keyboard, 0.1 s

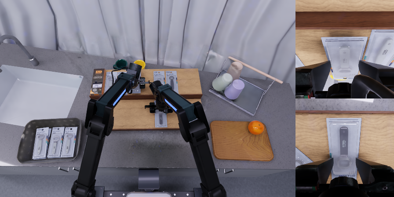R 60 971 432, 0 100 6, -100 0 -2, 49. L -86 912 581, 2 87 49, -100 2 0, 51. Camera 1035, -1 88 47, 100 1 0

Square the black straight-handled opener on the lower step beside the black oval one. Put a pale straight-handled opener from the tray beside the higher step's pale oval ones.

R> x43 L> f3 w1 x40
